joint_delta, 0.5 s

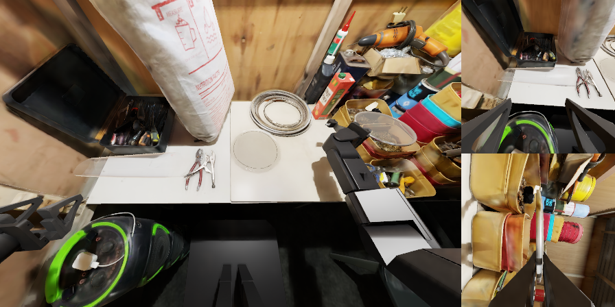R joints -13 26 8 -75 64 5 68, 564 -517 150, 37 -93 -4, 14 1 99, 9. L joints -46 -16 57 131 54 -21 -50, 283 424 249, 83 5 -55, 6 -100 0, 88. Torso joints 20. Base. Camera 218 28 576, 50 -1 -87, -1 -100 0

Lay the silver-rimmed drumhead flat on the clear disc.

R504501486468504522502491 L500500500500500500500501 B500500500
